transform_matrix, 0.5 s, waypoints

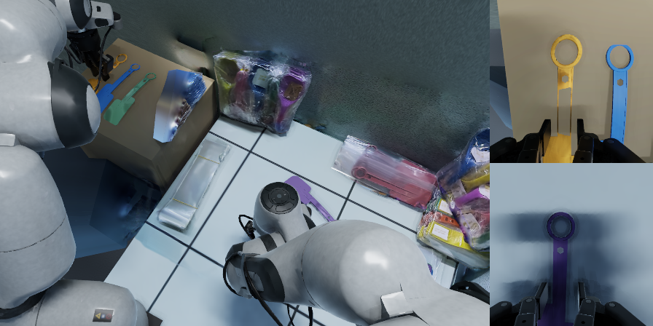R 335 15 10, 1 0 -100, -11 -99 0, 39. L 548 655 163, -7 0 -100, -7 -100 0, 34. Camera 84 -38 954, 43 20 -88, 43 -90 0
right matrix: 0.994 -0.112 0.006 0.335 -0.112 -0.994 0.001 0.015 0.006 -0.002 -1.000 0.010; gripper: 0.039
left matrix: 0.995 -0.075 -0.069 0.548 -0.075 -0.997 0.003 0.655 -0.069 0.002 -0.998 0.163; gripper: 0.034

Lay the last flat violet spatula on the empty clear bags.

right matrix: 0.994 -0.109 0.006 0.335 -0.109 -0.994 0.001 0.015 0.006 -0.002 -1.000 0.012; gripper: 0.000
left matrix: 0.994 -0.083 -0.072 0.547 -0.083 -0.997 0.002 0.654 -0.072 0.004 -0.997 0.162
